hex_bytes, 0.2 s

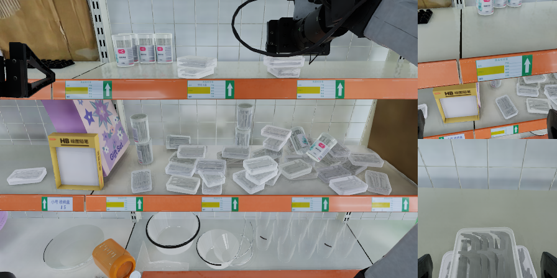R 178 72 609, -9 32 94, 100 1 9, 85. L -291 88 383, 14 33 93, 99 0 -15, 98. Camera 438, 0 46 89, 100 0 0

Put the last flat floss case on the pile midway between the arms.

8997FB7A48008407F7230800800800800800800000
